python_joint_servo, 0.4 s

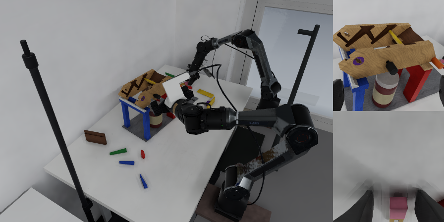R joints -14 126 -87 23 50 106, 457 -345 17, 24 24 -94, -71 71 0, 38. L joints 15 61 -43 -82 53 81, 309 201 294, 75 -59 -29, -55 -81 21, 88. Camera -27 787 775, 38 -68 -63, -87 -49 0
right.servo_j([-0.245, 2.191, -1.527, 0.402, 0.869, 1.851])
right.gripper.move(0.038)
left.servo_j([0.256, 1.072, -0.749, -1.426, 0.919, 1.408])
left.gripper.move(0.088)

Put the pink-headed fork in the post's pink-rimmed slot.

right.servo_j([-0.244, 2.182, -1.506, 0.418, 0.855, 1.848])
